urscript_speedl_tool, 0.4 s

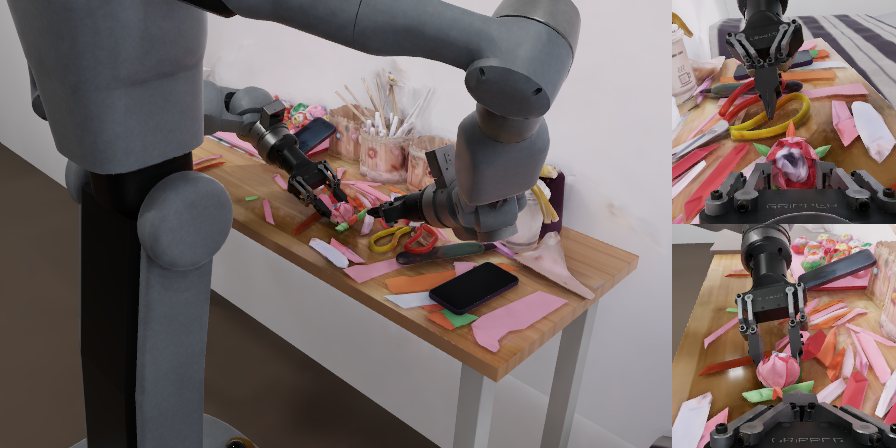R 59 617 1133, -54 45 71, 80 0 60, 0. L 11 641 1168, 62 41 -67, -77 19 -60, 35. Camera 662, 0 49 87, 100 0 0

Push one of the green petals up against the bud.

speedl(in_tool([0.000, 0.000, 0.000, 0.00, 0.00, 0.00]), a=5) # right
rq_move(255) # right
speedl(in_tool([0.045, -0.006, -0.020, -0.08, -0.16, -0.09]), a=5) # left
rq_move(175) # left
